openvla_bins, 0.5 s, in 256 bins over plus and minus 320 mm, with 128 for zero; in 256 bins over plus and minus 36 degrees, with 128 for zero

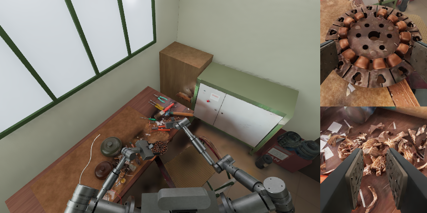R 107 144 1419, -8 -3 100, 99 -13 7, 23. L -37 345 1260, 67 15 73, 48 67 -57, 78. Camera 1222, -2 -65 -76

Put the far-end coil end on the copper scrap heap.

125 133 125 132 131 132 75 128 128 128 128 128 128 255
